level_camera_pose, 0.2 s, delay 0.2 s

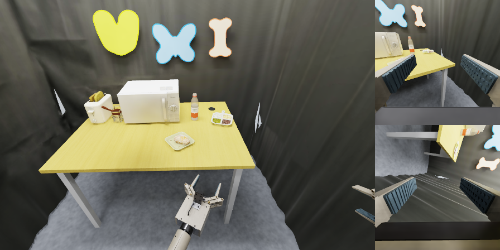R 546 503 303, -5 46 89, -22 -87 44, 76. L 73 510 383, 45 2 89, 89 0 -45, 76. Base. Head 0 34. Camera 684, -1 56 83, 100 2 0
R637626326495546589478413544076 L518628346545502589589500455076 B500500500 E500500

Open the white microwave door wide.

R627623331484556581471419550076
